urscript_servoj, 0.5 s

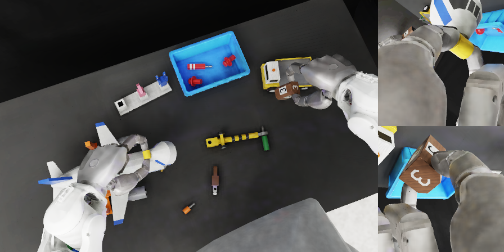R joints 8 -59 79 116 -112 31 -22, 415 -269 173, 8 21 -97, -97 24 -3, 27, tips -42 -82 195, -40 -118 196, -19 -80 96, 0 -82 92, 20 -87 81. L joints 7 -45 75 114 -114 27 1, 384 116 183, -4 -64 -77, 100 -6 0, 14, tips -39 89 192, -39 113 195, -17 78 100, 1 80 93, 21 83 84. Camera 256 60 998, 19 -7 -98, -35 -94 0
servoj([0.1358, -1.0365, 1.3834, 2.0316, -1.9508, 0.5393, -0.3838]) # right
rq_move(180) # right
set_thumb([-0.042, -0.082, 0.195]) # right
set_index([-0.040, -0.118, 0.196]) # right
set_middle([-0.019, -0.080, 0.096]) # right
set_ring([0.000, -0.082, 0.092]) # right
set_little([0.020, -0.087, 0.081]) # right
servoj([0.1298, -0.7813, 1.3087, 1.9940, -1.9866, 0.4695, 0.0148]) # left
rq_move(217) # left
set_thumb([-0.039, 0.089, 0.192]) # left
set_index([-0.039, 0.113, 0.195]) # left
set_middle([-0.017, 0.078, 0.100]) # left
set_ring([0.001, 0.080, 0.093]) # left
set_little([0.021, 0.083, 0.084]) # left

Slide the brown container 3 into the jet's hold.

servoj([0.1344, -0.8996, 1.2971, 1.9281, -1.9419, 0.3952, -0.2479]) # right
rq_move(255) # right
set_little([0.020, -0.088, 0.081]) # right
rq_move(231) # left
set_index([-0.039, 0.112, 0.195]) # left
